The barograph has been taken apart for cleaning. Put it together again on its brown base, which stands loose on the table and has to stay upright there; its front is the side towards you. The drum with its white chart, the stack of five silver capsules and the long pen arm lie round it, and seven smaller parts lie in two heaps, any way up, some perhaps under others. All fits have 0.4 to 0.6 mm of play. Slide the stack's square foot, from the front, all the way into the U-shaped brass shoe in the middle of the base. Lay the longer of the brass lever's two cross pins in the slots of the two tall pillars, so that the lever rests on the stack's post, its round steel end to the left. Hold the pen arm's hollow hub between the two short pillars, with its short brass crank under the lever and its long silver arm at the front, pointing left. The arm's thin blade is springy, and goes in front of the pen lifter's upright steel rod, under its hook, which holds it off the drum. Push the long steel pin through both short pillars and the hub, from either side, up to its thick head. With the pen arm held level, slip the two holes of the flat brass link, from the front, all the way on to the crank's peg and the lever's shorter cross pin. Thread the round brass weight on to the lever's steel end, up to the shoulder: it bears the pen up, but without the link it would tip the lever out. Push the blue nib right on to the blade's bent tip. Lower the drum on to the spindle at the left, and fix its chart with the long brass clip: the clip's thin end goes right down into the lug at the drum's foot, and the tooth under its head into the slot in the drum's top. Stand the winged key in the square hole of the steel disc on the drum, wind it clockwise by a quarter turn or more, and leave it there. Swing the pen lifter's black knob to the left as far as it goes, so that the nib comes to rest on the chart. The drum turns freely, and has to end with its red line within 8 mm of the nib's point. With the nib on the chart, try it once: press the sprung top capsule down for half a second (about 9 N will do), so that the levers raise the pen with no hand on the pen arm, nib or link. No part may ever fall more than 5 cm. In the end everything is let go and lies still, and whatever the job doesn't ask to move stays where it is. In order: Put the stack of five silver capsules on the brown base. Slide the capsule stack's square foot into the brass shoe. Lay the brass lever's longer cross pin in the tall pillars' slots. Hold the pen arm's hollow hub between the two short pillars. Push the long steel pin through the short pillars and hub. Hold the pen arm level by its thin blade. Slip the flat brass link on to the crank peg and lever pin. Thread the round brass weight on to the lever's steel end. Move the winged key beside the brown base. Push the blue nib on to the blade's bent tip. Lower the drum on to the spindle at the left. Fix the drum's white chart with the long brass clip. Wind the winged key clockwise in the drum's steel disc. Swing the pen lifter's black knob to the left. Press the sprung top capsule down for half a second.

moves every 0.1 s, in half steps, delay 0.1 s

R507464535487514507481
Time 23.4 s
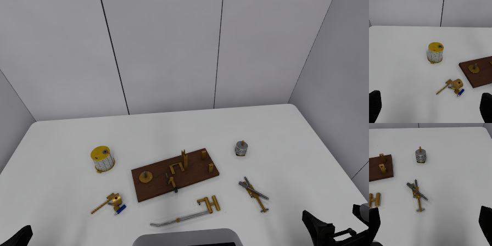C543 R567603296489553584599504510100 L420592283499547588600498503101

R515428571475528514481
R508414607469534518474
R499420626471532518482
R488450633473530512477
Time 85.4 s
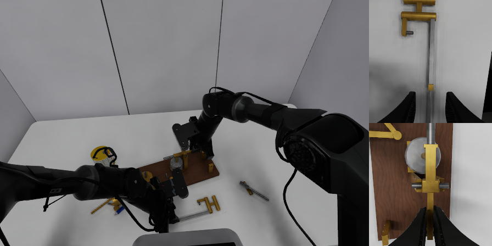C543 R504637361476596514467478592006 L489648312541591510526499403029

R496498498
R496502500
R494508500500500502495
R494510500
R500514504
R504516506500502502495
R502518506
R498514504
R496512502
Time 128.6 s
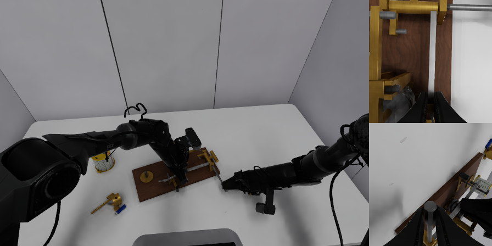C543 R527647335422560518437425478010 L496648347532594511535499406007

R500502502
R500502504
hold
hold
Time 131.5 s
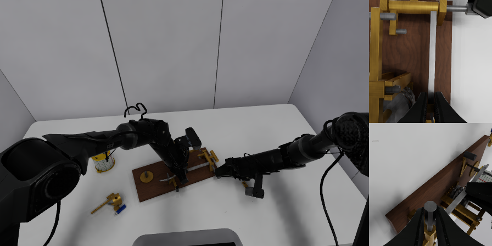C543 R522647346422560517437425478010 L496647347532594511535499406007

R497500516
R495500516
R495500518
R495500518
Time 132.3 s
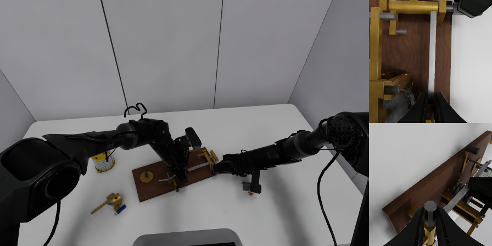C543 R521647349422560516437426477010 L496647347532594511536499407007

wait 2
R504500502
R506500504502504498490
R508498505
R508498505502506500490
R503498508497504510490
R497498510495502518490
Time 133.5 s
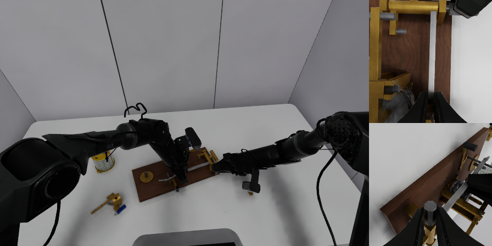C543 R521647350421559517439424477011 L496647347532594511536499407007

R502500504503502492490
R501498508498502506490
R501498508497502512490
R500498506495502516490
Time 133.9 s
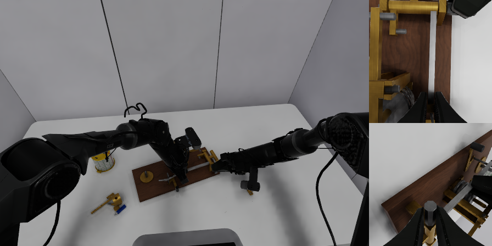C543 R520647351424562517435428476011 L496647347532594511536499407007

R500498504495502518490
R498496506500500506490
R496496506505500492490
R495500512503500490490
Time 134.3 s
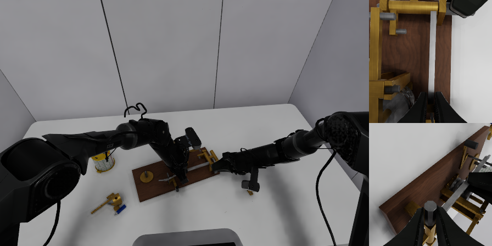C543 R520647351420558516440424478011 L496647347532594511536499407007

R495504516501502492490
R493506518
R495502516
R495498514502504500490
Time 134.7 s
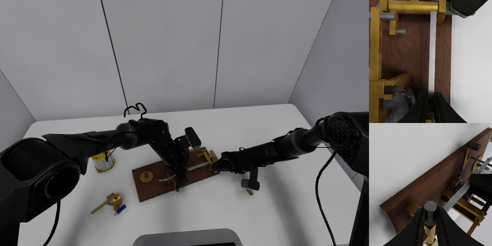C543 R520647351422560515438425477011 L496647348532594512536499407007

R495498514
R495500514
R495500514
R495498514
R495500514
R495500514
R495500514
R495500514
R497500508500502500490
R500500502
R500500502500502500514
R498500502500502500509
R500500502500502500505
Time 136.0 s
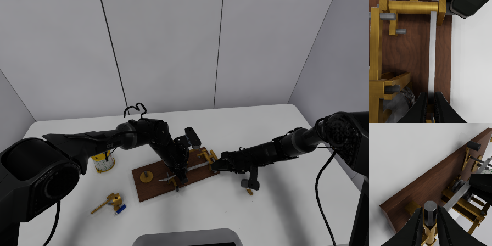C543 R520647351422560515438425476016 L496647348532594512536499407007

hold
hold
hold
hold
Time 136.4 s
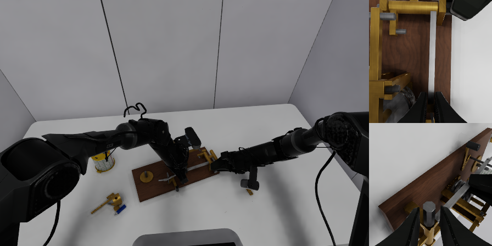C543 R520647351422560515438425477019 L496647348532594512536499407007

R516490499 L500508500502498494494
R533478494498502500500 L498514502505498486494
R553470484502496494500 L498512502505498486514
R566466473509488489500 L498508502503500492509
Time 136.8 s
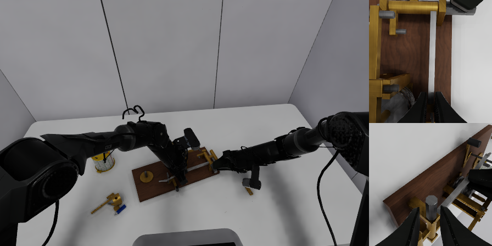C543 R523646352423561517437426478019 L496649348536593513536500407008

R563490461524472470500 L488490497498498498505
R554516454535458455500 L478472498498494502500
R553534456542450447500 L473452490496496502500
R555538460544446445500 L469440486
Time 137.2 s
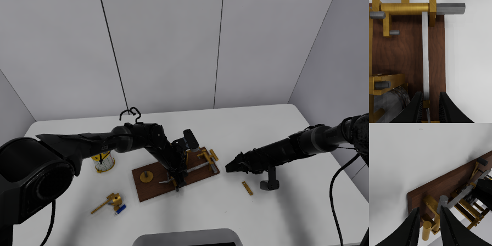C543 R533645347431571515430441460019 L496646346538592513533500406016

R557534466544444445505 L486462443496508502500
R559530468542442447505 L505488404496520500500
R558526474542440447500 L509512382496530502500
R558522478540438449500 L507520380496534500500
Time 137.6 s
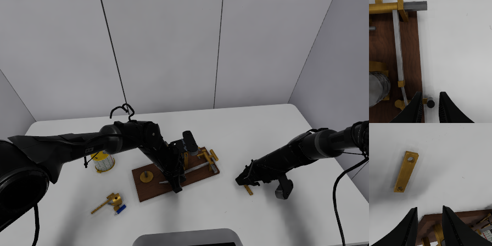C543 R541650341450585515435474429023 L495640334537593507523498403016

R557516482540438449500 L479528398496534498500
R557510486538436451500 L454534412496534496500
R555506490538434451505 L435536481497522492504
R553502494538434451505 L424534545497510488500
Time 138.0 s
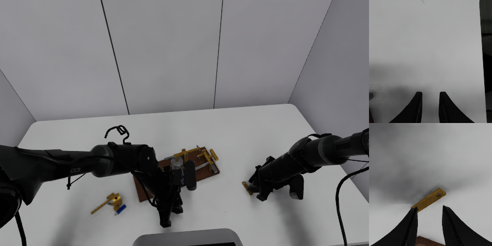C543 R550653338467593519459505409025 L492645314538592494499494400016

R548498498536432453500 L429520595501494486500
R546496501536432453500 L438516608501488486500
R540492505536430453500 L450510611503484488500
R536488507536430453500 L454506611505484488500
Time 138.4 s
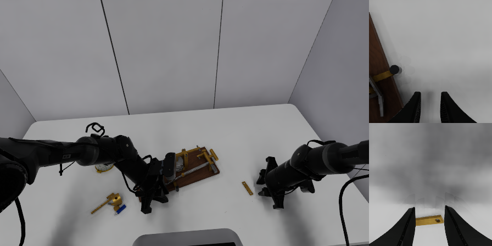C543 R557654336482595527498527404028 L482647327545589496497497400019

R529484510535430455505 L466504578505486492500
R523480512535430455505 L477502544502488496500
R515478513535428455500 L487504519500490498500
R509476515535428455500 L489506513498490498500
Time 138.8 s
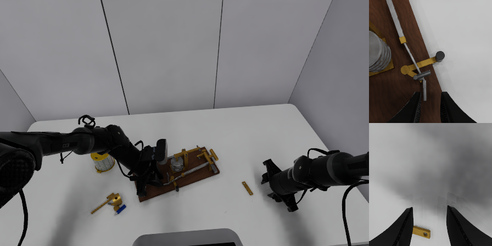C543 R562652336492592538540538417032 L478647338548587501500500400019

R503474514535428455500 L489506513498490500500
R499472514537428455500 L489506513498490500500
R493470514537430455500 L487506513498490500500
R487468511537430457500 L487506513498492500500
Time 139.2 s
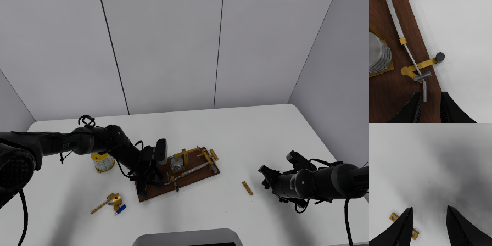C543 R563650337495586551576537446032 L478647338549587501500501400019

R477468508537428457500 L489506511498492500500
R469468506539428459500 L493506508498494500500
R460468501539428461500 L498502506
R454468497539428465500
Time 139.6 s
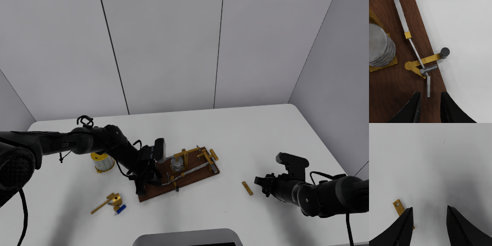C543 R560647337492578562594526479032 L477648339549587501503500400019

R447478488536430469500
R443486484534430470500
R454502493528448478500
R468516504519464483500
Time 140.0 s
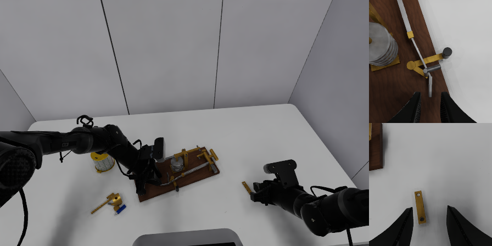C543 R553645335478568570597507523032 L477648340549587502504500400019

R479510508513480491500
R487500507510488497500
R492494503506494498500
R494494502506494498500
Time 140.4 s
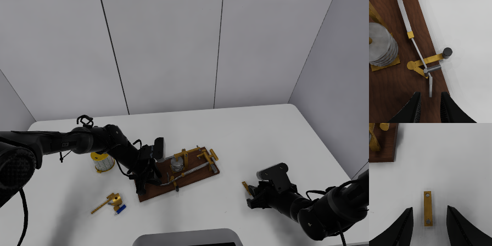C543 R550647335474566571594501533032 L477648340549587502504500400019

R494496500504494498500
R496496502504496498500
R496496500
hold
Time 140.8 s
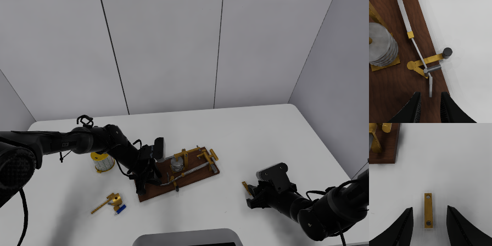C543 R550647335474565571594500534032 L477648340549587502504500400019

hold
hold
hold
L506514496
L512524495
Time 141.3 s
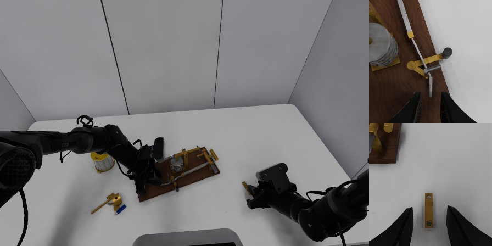C543 R549647335474565571594500535032 L477648340549587502504500400019

L515528493
L515526491
L513524493502500500500
L508524495
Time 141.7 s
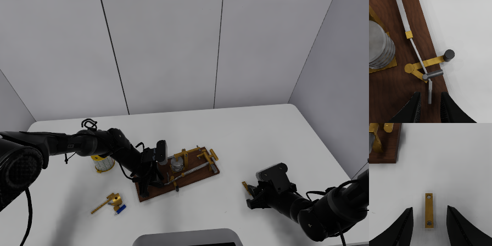C543 R549647335473565571594500535032 L478651339549587502506499400019

L506518496
L504518496
L504518494
L504516494
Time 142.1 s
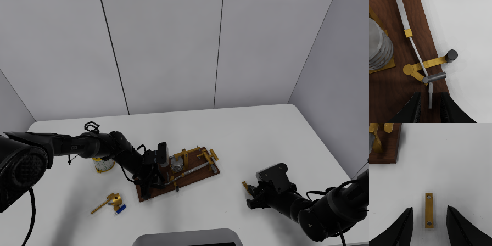C543 R549647335473565571594500535032 L479654340550587502506499400019

L504510494
L502506494
L502506494
L502506494
L502506494500502500481
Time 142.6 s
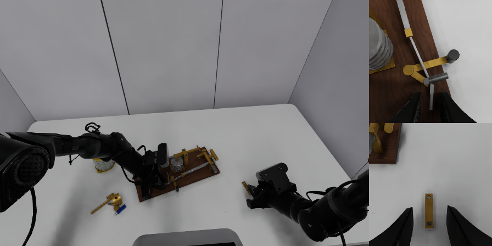C543 R549647335473565571594500535032 L479654340550587502506499400019

L503506492500504500481
L503506492500504502494
L500506494
L502506494
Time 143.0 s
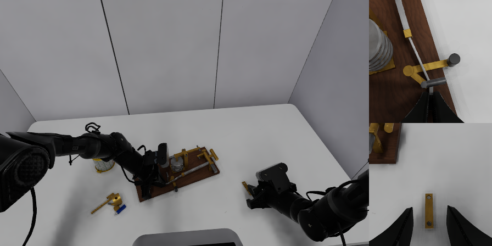C543 R549647335473565571594500535032 L479654340550586503506499400003

L502506494
L500506494
L500504494
L500506494
L500506494
L500506494
L500506494
L500504494
L500504494
L500484496497502508498
L500462496495504514498
L498454494493502518498
L498452494493502518498
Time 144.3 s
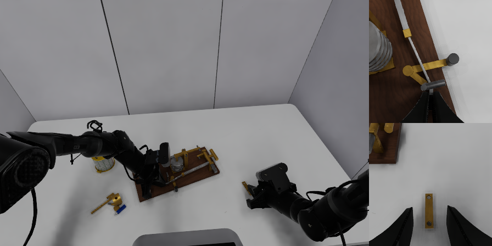C543 R549647335473565571594500535032 L479653340546589501505498400003

L498454494493500518498
L498456496493500518498
L500470496493500512498
L502484496496500506498
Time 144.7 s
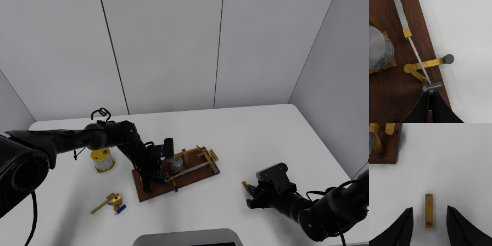C543 R549647335473565571594500535032 L479648339536593497505495400003

L502490496
L502492498
L502492498
L502492498
L502490498
L502492498
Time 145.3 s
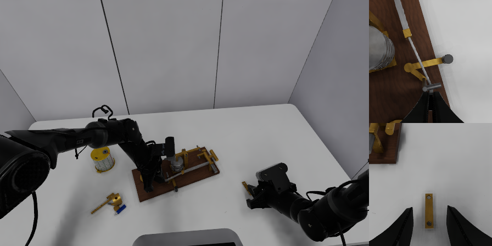C543 R549647335473565571594500535032 L479648339535594497506494400003

L502492498
L502494498
L502494498
L502494498
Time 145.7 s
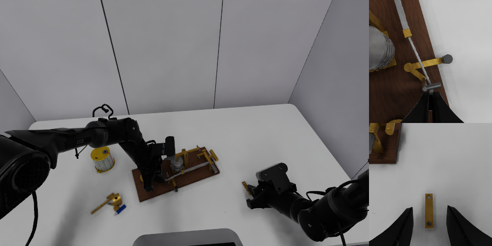C543 R549647335473565571594500535032 L479647339535594496506494400003

L502496498
L500496498
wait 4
R495514514502500500500
R492528525
R494524526504500502500
R496522528
R496522524
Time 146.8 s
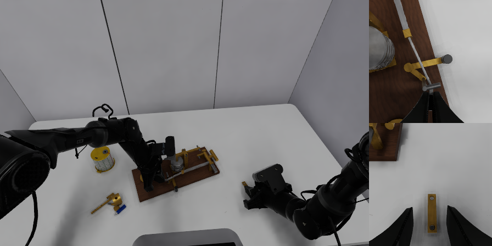C543 R548650337472565571593501536032 L479647339535594496506494400003

R496522522
R499520518
R501518516
R501512514
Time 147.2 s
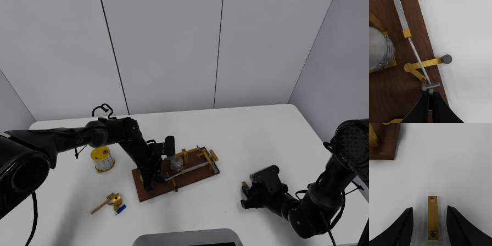C543 R547654339471564571593501536032 L479647339535594496506494400003

R501512514
R501514512
R501514510
R502510506
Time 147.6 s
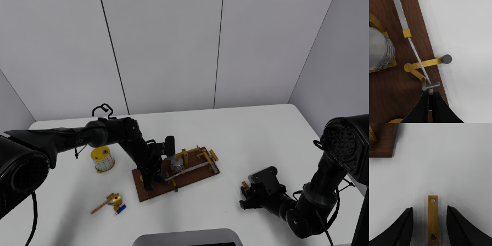C543 R547657339471564571593501536032 L479647339535594496506494400003

R504508504500502498500
R504504504
R504504504
R504504504500502498468
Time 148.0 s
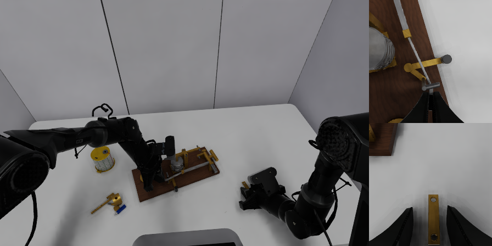C543 R547657339471564571593501536032 L479647339535594496506494400003

R504504504500502498468
R504504504500502498483
R504504504
R502502502
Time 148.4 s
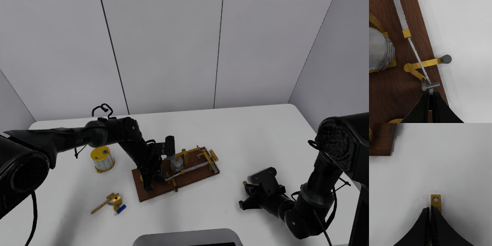C543 R547657340472564572593500536000 L479647339535594496506494400003

hold
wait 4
R502502500500500500533
R502502500500500500533
R500502498498500500522
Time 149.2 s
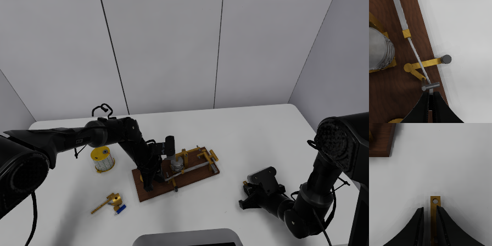C543 R547657340472564572593500536020 L479647339535594496506494400003

hold
hold
hold
hold
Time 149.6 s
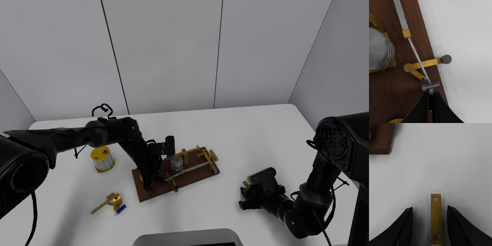C543 R547658340473565571593500536033 L479647339535594496506494400003

R507478484498500502500
R512458469496500502500
R514442467
R510440469498498500500
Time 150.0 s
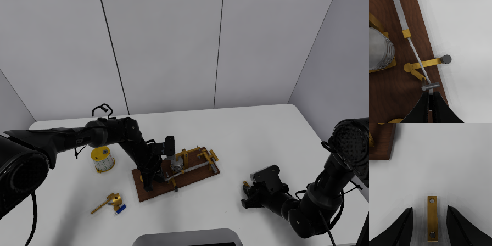C543 R548653338473564572594500535033 L479647339535594496506494400003

R505462480
R501484488
R499498492
R498500494
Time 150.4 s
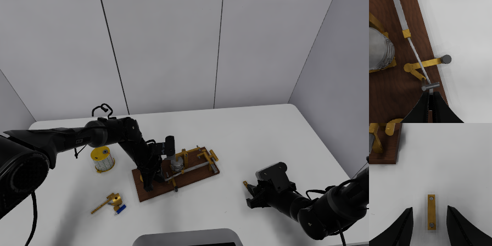C543 R549647336473565571593500536033 L479647339535594496506494400003

R498500494
R498500496
R498500496
hold
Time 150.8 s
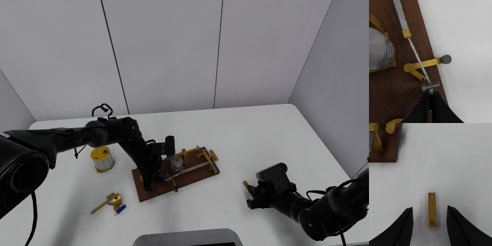C543 R549647335473565571593500536033 L479647339535594496506494400003

hold
hold
R500496502
R500496502
hold
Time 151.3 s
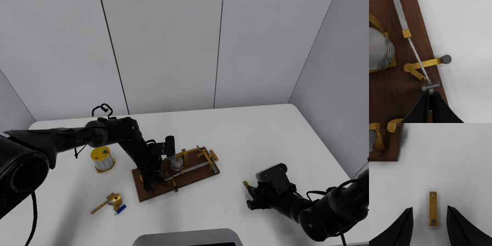C543 R549647335472565570593500536033 L479647339535594496506494400003

hold
hold
R501514518504502500500
R502526532506504500500
R504524532506504498500
